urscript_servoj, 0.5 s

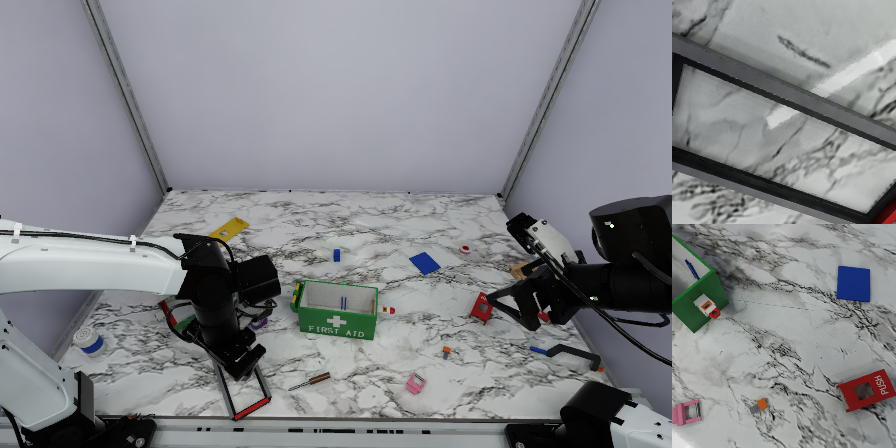R joints 34 37 53 -61 -2 -2, 162 -285 236, 58 43 -69, 60 -80 0, 95. L joints -59 90 57 -61 0 -25, 122 191 63, -3 6 -100, -57 -82 -3, 95. Camera -175 -1 643, 76 0 -65, 1 -100 1
servoj([0.5961, 0.6426, 0.9230, -1.0611, -0.0433, -0.0303]) # right
rq_move(0) # right
servoj([-1.0348, 1.5685, 1.0004, -1.0716, 0.0062, -0.4295]) # left
rq_move(1) # left

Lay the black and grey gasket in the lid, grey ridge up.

servoj([-1.0290, 1.5486, 1.0479, -1.0666, 0.0115, -0.9264]) # left
rq_move(0) # left
